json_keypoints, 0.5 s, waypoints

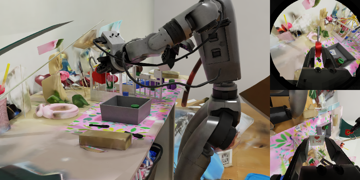R 146 -4 156, 2 64 -77, 27 73 62, 41. L 284 314 186, 77 -49 -42, -54 -84 0, 16. Camera -66 1226 368, 26 -94 -24, -96 -26 0
{"right": {"points": [143.5, -80.5, 247.9, 137.8, -26.1, 136.9, 154.4, 18.8, 174.8]}, "left": {"points": [192.1, 372.6, 236.6, 274.3, 299.3, 185.8, 293.6, 329.6, 185.8]}}

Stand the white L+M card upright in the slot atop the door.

{"right": {"points": [157.4, -153.4, 232.2, 150.4, -50.0, 165.7, 186.9, -36.7, 205.9]}, "left": {"points": [192.0, 372.7, 236.4, 278.5, 306.0, 185.7, 289.2, 322.9, 185.7]}}
